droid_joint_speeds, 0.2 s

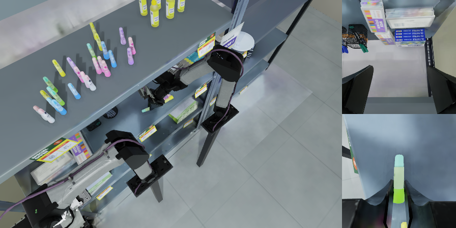R joints 32 93 41 4 -32 -34, 269 25 42, 20 75 -63, 97 -22 5, 16. L joints 90 91 89 -87 29 -90, 112 506 231, 48 1 -87, 0 100 2, 87. Camera -228 296 967, 37 -31 -87, -64 -77 0

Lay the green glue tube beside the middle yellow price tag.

[-0.01, 0.09, -0.03, 0.08, -0.01, 0.00, 1.00, 0.00, 0.00, 0.00, 0.00, 0.00, 0.00, 0.00]
